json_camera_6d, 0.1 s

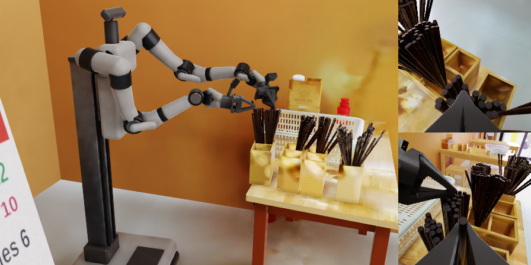R 224 -110 1807, 99 16 1, -3 28 -96, 7. L 316 -110 1828, 25 74 -63, -96 11 -26, 0. Base. Camera 826, 0 -94 -34
{"right": {"position": [0.224, -0.110, 1.807], "rotation": [0.154, -0.947, -0.283, -0.033, 0.281, -0.959], "gripper": 0.007}, "left": {"position": [0.316, -0.110, 1.828], "rotation": [0.120, -0.669, -0.734, -0.960, 0.111, -0.259], "gripper": 0.000}, "base": [0.000, 0.000, 0.000]}

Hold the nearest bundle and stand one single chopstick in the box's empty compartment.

{"right": {"position": [0.230, -0.138, 1.795], "rotation": [0.184, -0.942, -0.282, -0.024, 0.283, -0.959], "gripper": 0.000}, "left": {"position": [0.315, -0.107, 1.830], "rotation": [0.134, -0.661, -0.738, -0.959, 0.101, -0.265], "gripper": 0.000}, "base": [0.000, 0.000, 0.000]}
